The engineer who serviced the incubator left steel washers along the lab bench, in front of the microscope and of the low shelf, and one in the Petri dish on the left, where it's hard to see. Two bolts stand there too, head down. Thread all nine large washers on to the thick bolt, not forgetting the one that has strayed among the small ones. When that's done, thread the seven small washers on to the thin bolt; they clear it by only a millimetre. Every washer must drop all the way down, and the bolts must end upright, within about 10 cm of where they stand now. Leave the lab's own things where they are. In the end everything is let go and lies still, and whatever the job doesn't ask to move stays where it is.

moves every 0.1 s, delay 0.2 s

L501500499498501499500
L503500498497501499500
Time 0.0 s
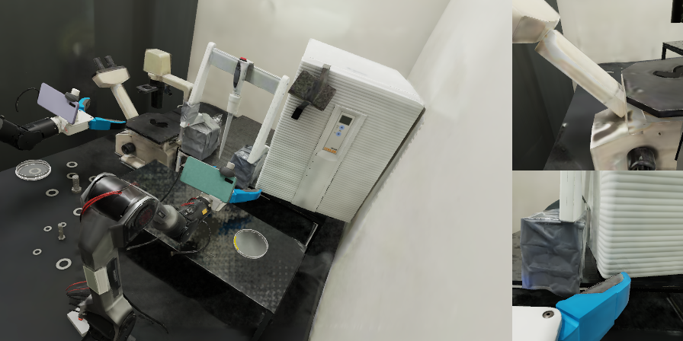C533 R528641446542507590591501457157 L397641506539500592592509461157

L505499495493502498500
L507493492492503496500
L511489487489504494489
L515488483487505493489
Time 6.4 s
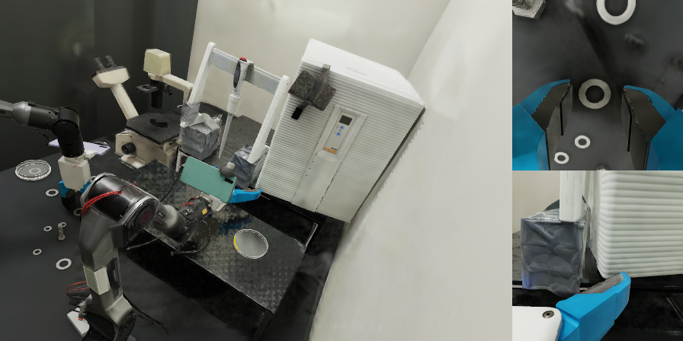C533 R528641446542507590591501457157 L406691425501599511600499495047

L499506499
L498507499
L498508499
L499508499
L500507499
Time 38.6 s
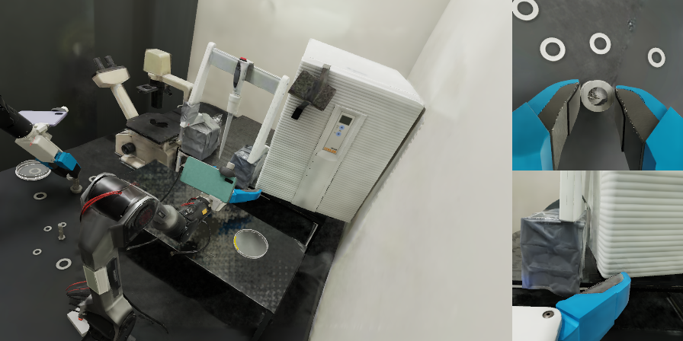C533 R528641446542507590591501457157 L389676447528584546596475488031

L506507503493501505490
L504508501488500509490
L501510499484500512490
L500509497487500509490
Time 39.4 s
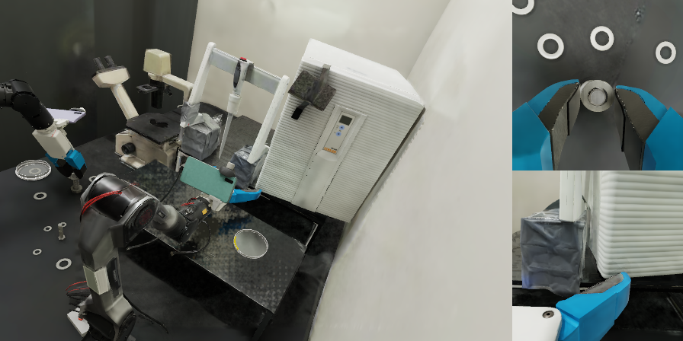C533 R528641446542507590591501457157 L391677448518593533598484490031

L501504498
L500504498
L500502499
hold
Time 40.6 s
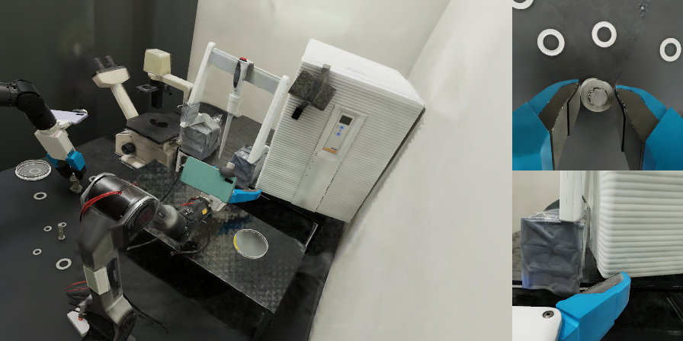C533 R528641446542507590591501457157 L391678448515594529599487491031

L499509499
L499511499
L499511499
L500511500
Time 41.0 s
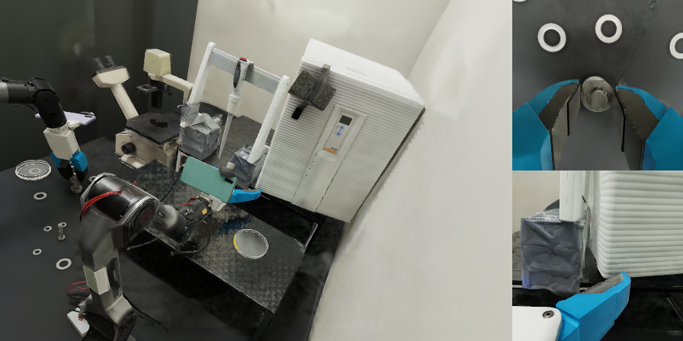C533 R528641446542507590591501457157 L391680448510597523599492493031

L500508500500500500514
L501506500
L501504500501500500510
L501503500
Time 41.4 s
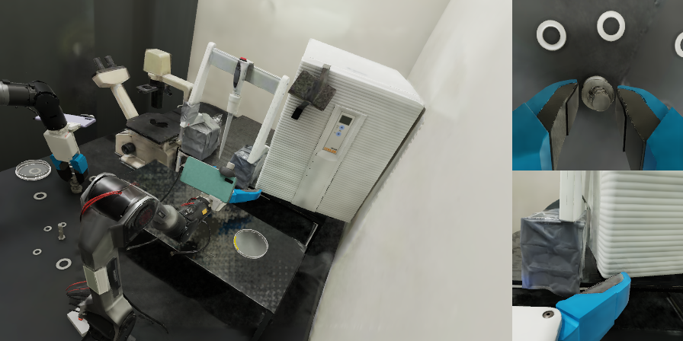C533 R528641446542507590591501457157 L391682448509597522599492493039

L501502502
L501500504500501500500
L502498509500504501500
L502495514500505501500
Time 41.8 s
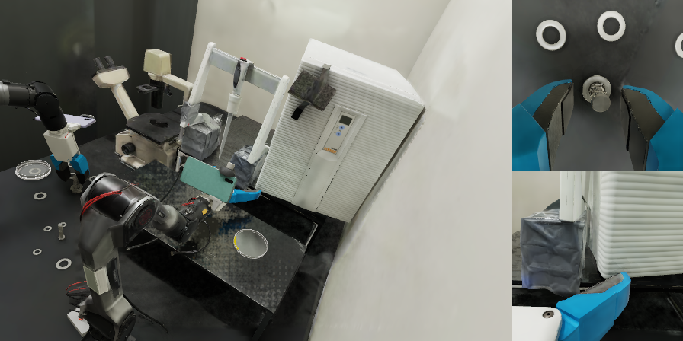C533 R528641446542507590591501457157 L391683448509597522599492493044

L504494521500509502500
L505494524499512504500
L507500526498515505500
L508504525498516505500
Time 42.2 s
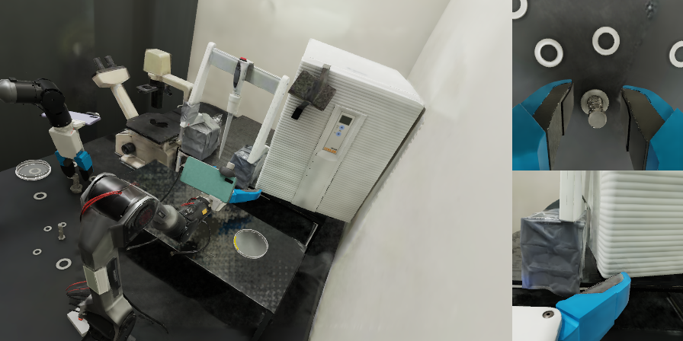C533 R528641446542507590591501457157 L393681454510597522599493487044

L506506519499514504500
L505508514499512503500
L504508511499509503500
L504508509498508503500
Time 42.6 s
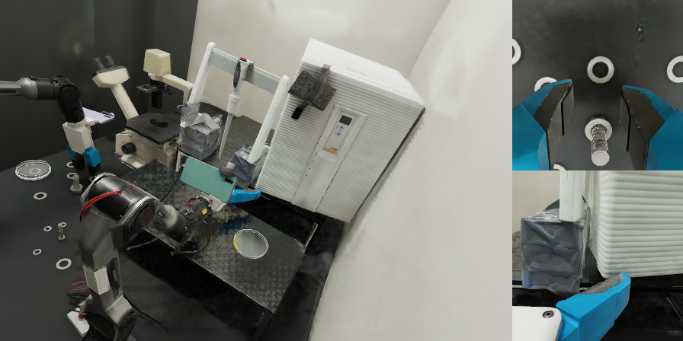C533 R528641446542507590591501457157 L395683463509598519596497471044

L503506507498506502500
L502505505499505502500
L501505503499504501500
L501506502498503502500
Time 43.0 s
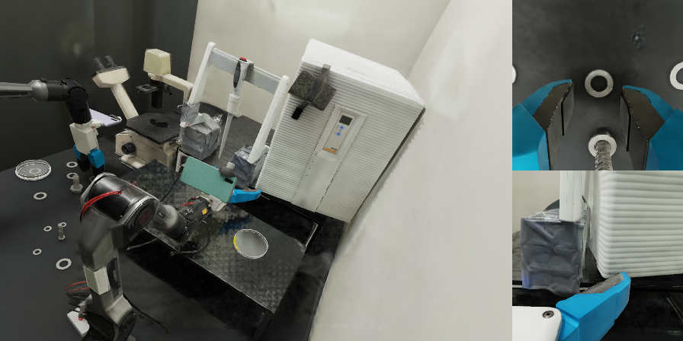C533 R528641446542507590591501457157 L397686466508598517593499464044

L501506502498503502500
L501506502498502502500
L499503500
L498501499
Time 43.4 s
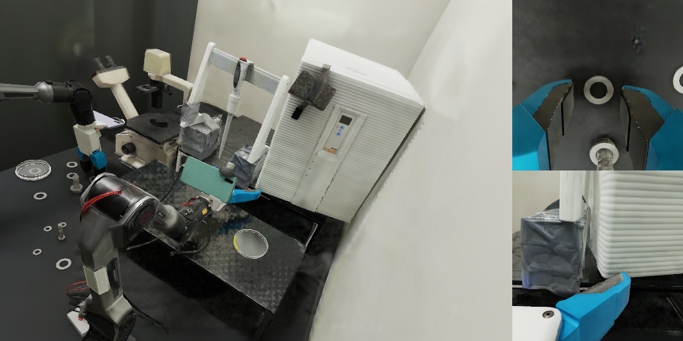C533 R528641446542507590591501457157 L398688468507599516592500461044

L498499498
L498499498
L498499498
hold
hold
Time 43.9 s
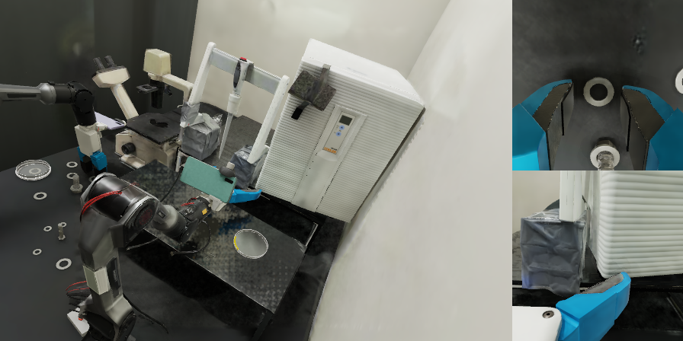C533 R528641446542507590591501457157 L398689468506599515592500460044

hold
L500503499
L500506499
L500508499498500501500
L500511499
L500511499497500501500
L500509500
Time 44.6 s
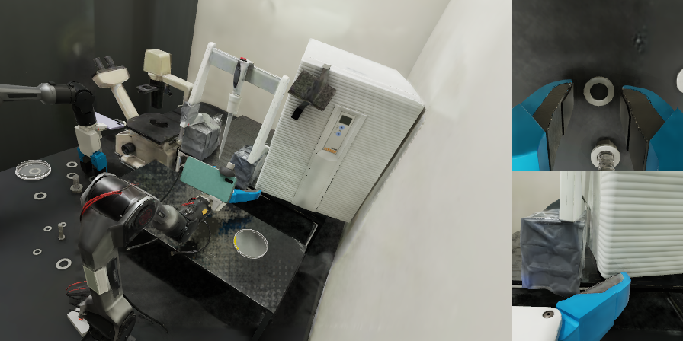C533 R528641446542507590591501457157 L398690467505599513592500460044

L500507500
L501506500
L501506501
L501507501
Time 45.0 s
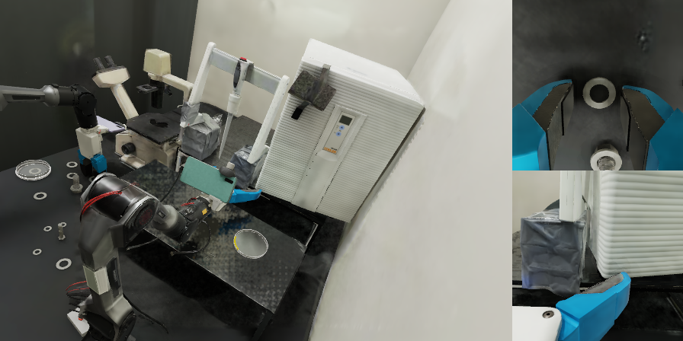C533 R528641446542507590591501457157 L397692467505599512592500460044

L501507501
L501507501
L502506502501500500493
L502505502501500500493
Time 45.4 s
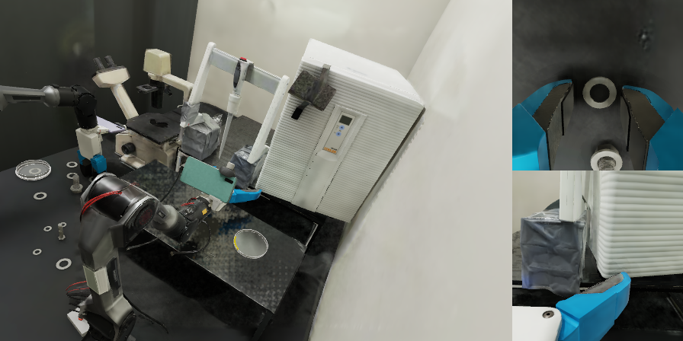C533 R528641446542507590591501457157 L397693467504599511592500460044

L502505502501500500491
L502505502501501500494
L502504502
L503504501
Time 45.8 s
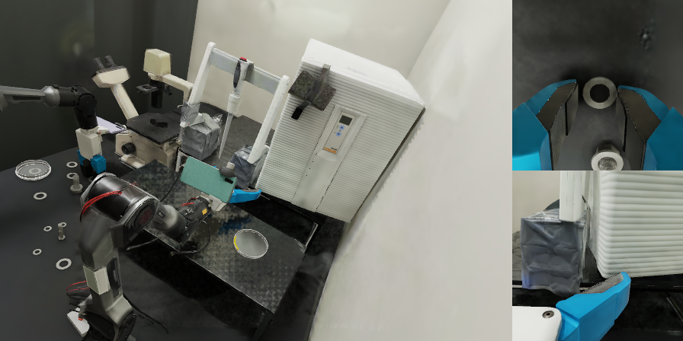C533 R528641446542507590591501457157 L397693467504599511592501460034

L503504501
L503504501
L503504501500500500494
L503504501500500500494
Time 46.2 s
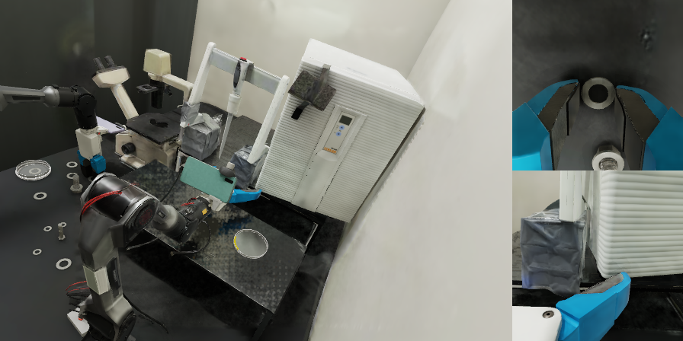C533 R528641446542507590591501457157 L397693467504599512591501460033

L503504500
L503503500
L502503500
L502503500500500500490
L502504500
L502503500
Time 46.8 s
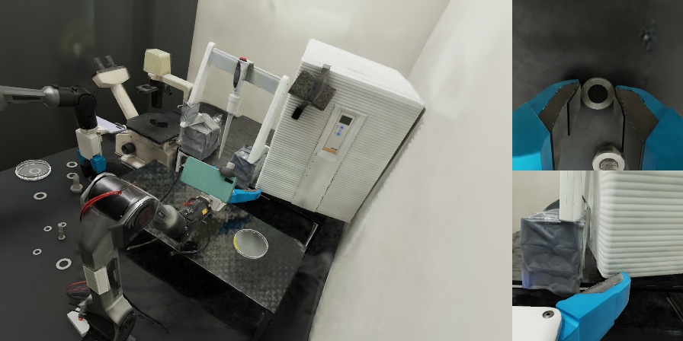C533 R528641446542507590591501457157 L397693467504599512591501459031

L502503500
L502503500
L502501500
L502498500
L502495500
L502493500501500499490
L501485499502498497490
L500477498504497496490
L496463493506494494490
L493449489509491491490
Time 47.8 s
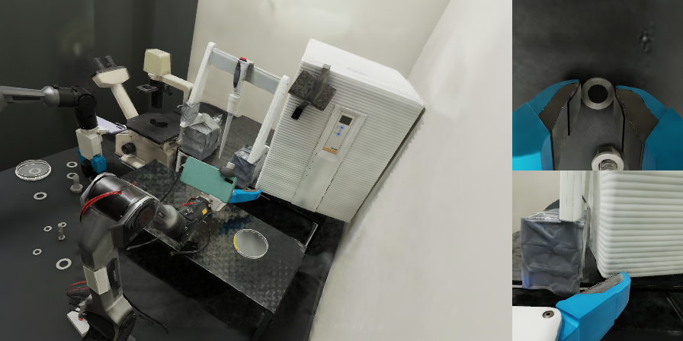C533 R528641446542507590591501457157 L397693467505599513592501460031

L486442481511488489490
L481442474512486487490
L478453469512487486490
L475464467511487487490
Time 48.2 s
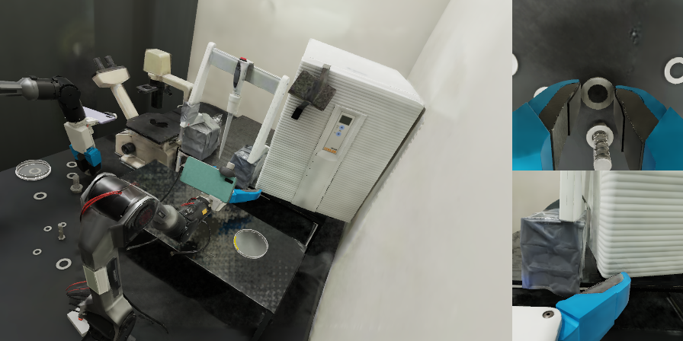C533 R528641446542507590591501457157 L396681462512597522595495468031

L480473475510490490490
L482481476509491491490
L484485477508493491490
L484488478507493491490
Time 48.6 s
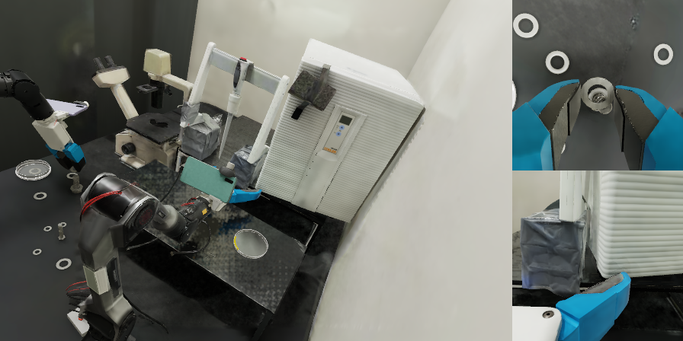C533 R528641446542507590591501457157 L389672451521591534597485480031

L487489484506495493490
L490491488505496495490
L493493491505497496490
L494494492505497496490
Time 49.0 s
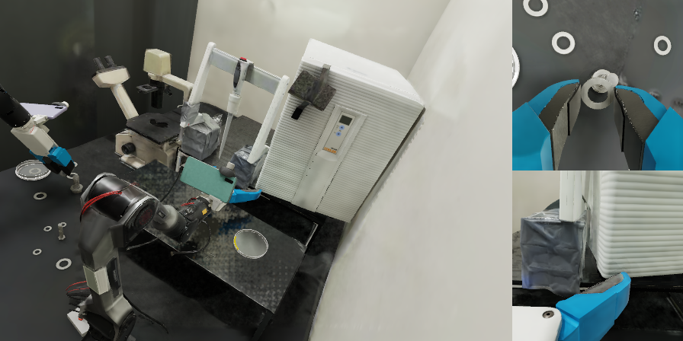C533 R528641446542507590591501457157 L385672443525588540597479485031

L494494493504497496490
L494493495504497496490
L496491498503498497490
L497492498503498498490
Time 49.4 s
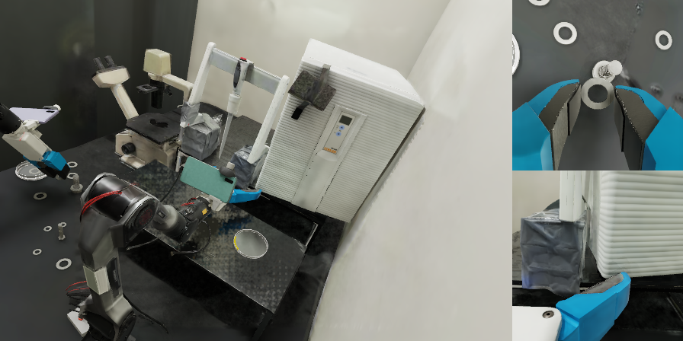C533 R528641446542507590591501457157 L384674440527587542596477486031

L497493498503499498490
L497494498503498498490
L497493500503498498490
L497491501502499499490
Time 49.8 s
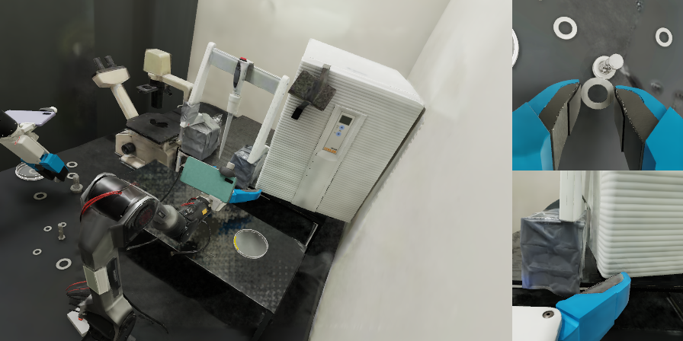C533 R528641446542507590591501457157 L383675438527586543596476487031

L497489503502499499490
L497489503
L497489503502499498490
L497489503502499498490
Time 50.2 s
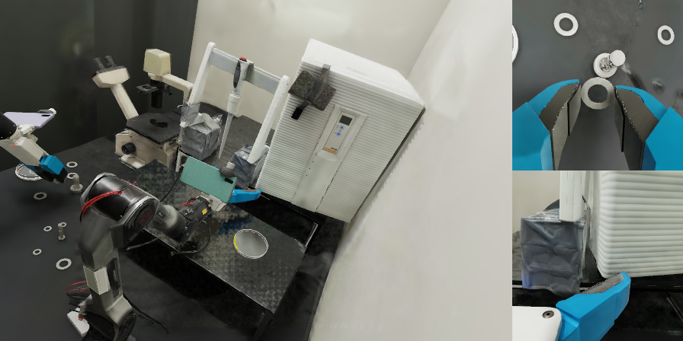C533 R528641446542507590591501457157 L383675438527586543596476487031

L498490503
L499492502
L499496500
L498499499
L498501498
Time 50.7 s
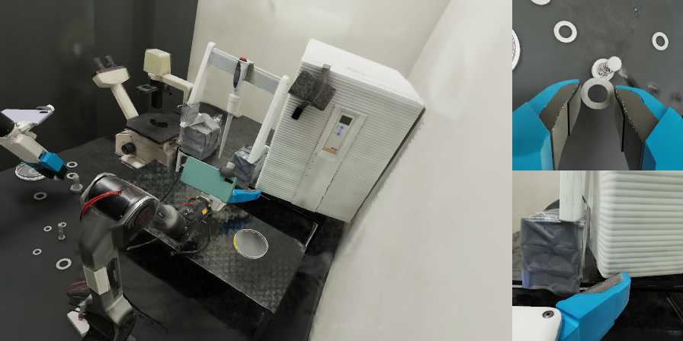C533 R528641446542507590591501457157 L383673439529584545596475487031

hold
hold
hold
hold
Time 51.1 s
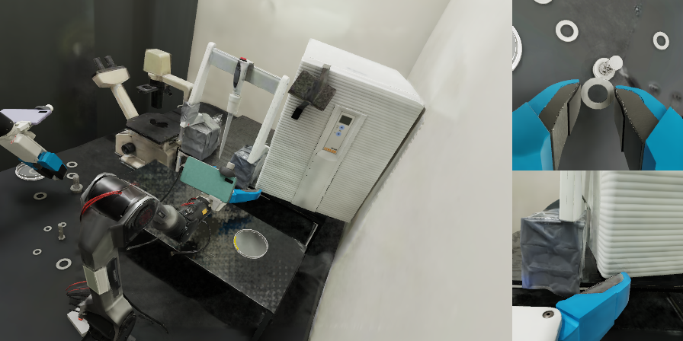C533 R528641446542507590591501457157 L383673438528585545596475487031

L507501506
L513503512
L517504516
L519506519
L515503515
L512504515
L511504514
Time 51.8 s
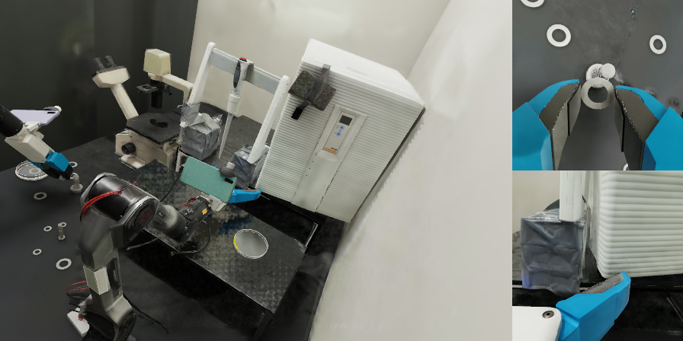C533 R528641446542507590591501457157 L387674441528585544596475487031

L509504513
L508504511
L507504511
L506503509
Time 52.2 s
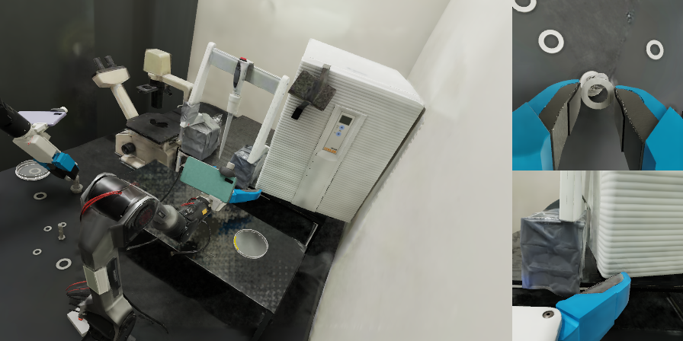C533 R528641446542507590591501457157 L390676444528585544596475487031

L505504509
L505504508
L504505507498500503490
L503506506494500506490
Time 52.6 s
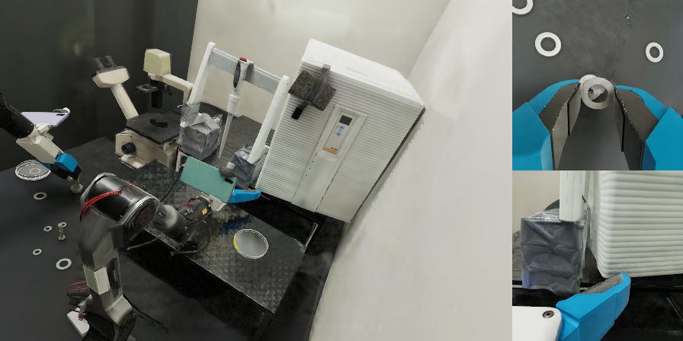C533 R528641446542507590591501457157 L390676445528585544596475487031

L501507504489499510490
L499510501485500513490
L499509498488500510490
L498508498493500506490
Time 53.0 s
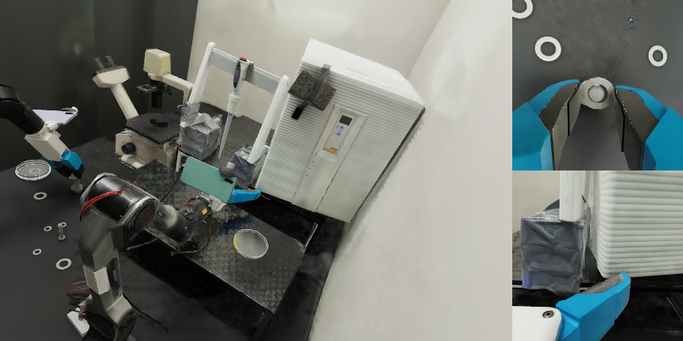C533 R528641446542507590591501457157 L392677448521591537598482490031

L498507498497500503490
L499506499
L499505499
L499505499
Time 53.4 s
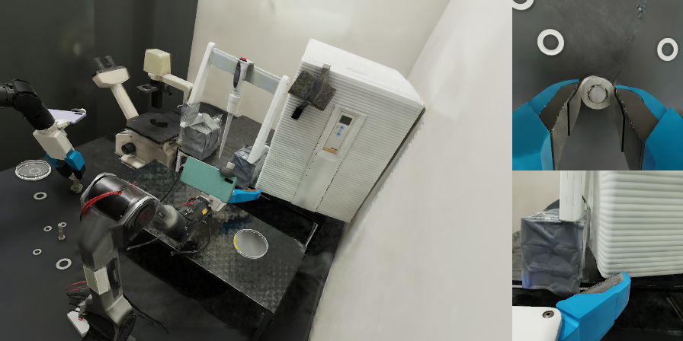C533 R528641446542507590591501457157 L391677448517593532598485491031

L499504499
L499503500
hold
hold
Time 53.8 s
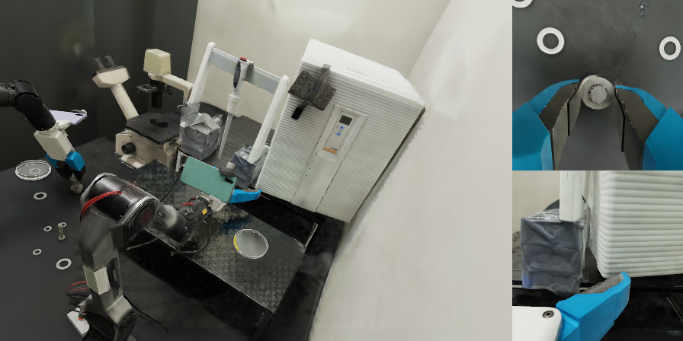C533 R528641446542507590591501457157 L391678447516594531599486491031

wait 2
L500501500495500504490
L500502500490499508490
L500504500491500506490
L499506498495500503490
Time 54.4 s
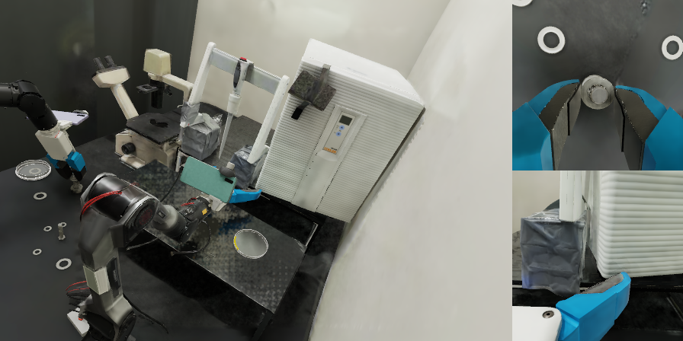C533 R528641446542507590591501457157 L391679448512595527599489492031

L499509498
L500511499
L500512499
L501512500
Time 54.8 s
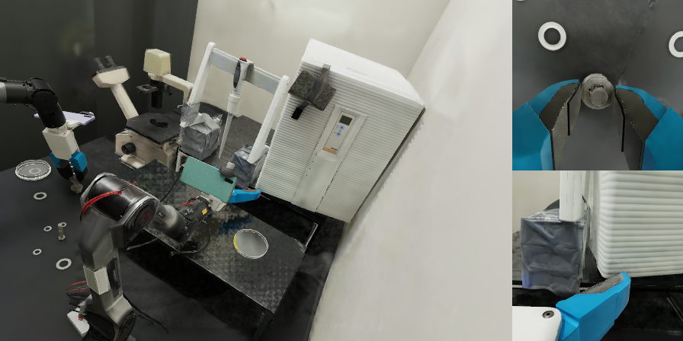C533 R528641446542507590591501457157 L391680447510597523599492492031

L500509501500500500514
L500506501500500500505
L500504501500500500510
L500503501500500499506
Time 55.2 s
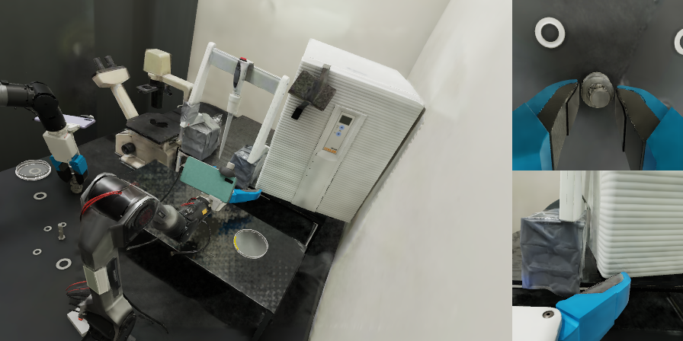C533 R528641446542507590591501457157 L391683447509597522599492492039

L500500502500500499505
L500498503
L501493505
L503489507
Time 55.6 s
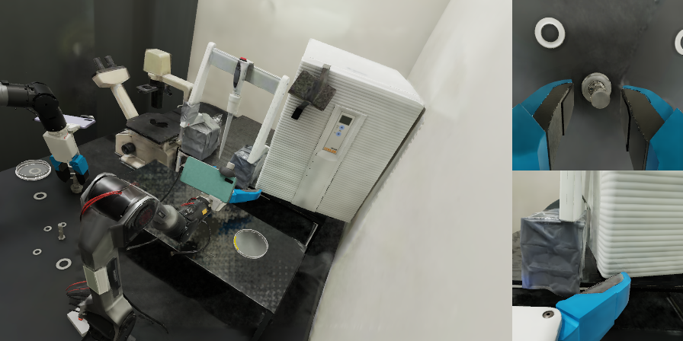C533 R528641446542507590591501457157 L391683448509597523599492493044

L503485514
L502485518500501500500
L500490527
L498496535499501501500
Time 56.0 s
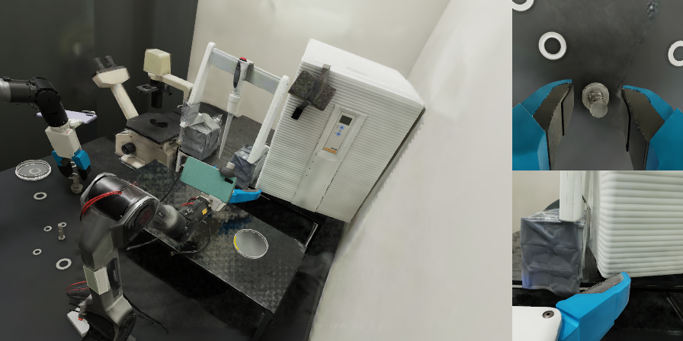C533 R528641446542507590591501457157 L392679452510597524599491493044

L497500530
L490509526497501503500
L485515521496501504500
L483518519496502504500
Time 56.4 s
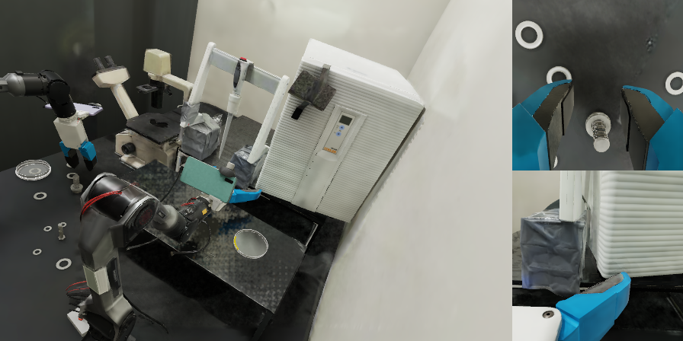C533 R528641446542507590591501457157 L391678464509597524599493493044

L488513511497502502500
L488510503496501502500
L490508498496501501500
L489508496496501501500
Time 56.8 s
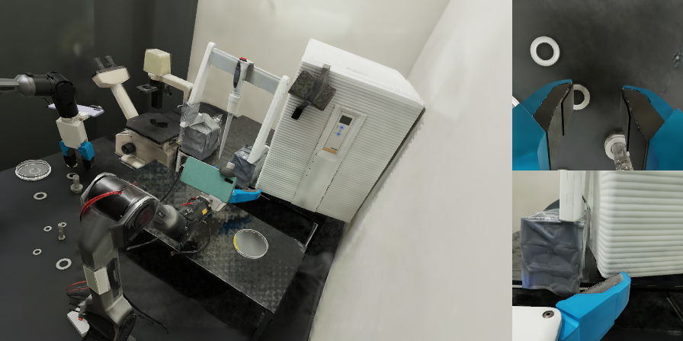C533 R528641446542507590591501457157 L386684468505598520600497492044

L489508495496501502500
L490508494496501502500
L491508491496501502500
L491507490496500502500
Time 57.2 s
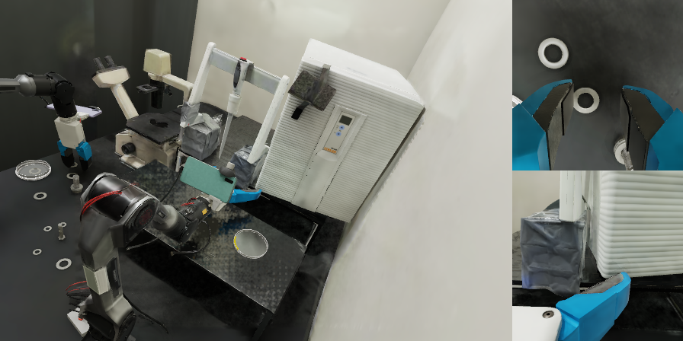C533 R528641446542507590591501457157 L383686469504598517600498492044

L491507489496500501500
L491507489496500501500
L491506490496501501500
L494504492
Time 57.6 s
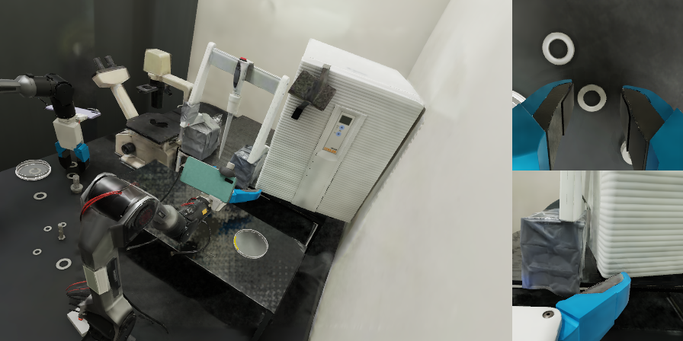C533 R528641446542507590591501457157 L380688468502599515600499492044

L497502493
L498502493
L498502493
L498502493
